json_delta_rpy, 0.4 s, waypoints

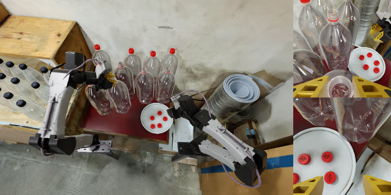R 210 -161 150, 56 35 -75, 53 -85 0, 43. L 259 162 360, 32 -81 -49, -93 -38 1, 25. Camera -145 -4 913, 49 0 -87, 2 -100 1

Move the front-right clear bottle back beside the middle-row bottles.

{"right": {"position": {"x": -0.6, "y": 0.1, "z": -1.2}, "rotation": {"roll": -0.2, "pitch": -0.2, "yaw": 0.2}, "grip": 0.47}, "left": {"position": {"x": -3.5, "y": -10.0, "z": -1.8}, "rotation": {"roll": 0.0, "pitch": 0.5, "yaw": -0.3}, "grip": 0.19}}
